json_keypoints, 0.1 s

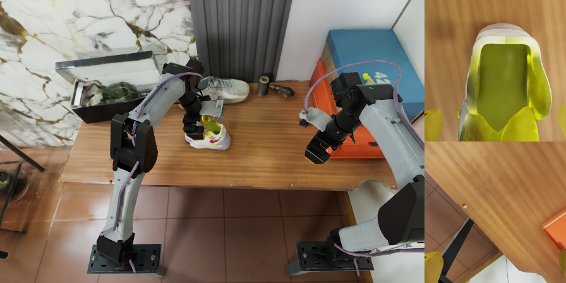R 279 -275 176, 9 13 -99, 76 -65 -2, 93. L 417 68 94, -9 -34 -94, -98 18 2, 94. Camera -96 27 844, 51 2 -86, -1 -100 -3
{"right": {"points": [268.4, -290.6, 294.5, 236.2, -237.9, 177.0, 322.8, -311.2, 175.2]}, "left": {"points": [426.8, 108.9, 206.2, 360.4, 78.9, 95.0, 472.8, 57.8, 92.4]}}

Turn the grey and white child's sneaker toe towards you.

{"right": {"points": [268.3, -290.6, 294.5, 236.0, -237.8, 176.9, 322.9, -311.3, 175.2]}, "left": {"points": [426.7, 106.8, 205.7, 360.6, 79.0, 93.8, 472.9, 57.0, 91.4]}}
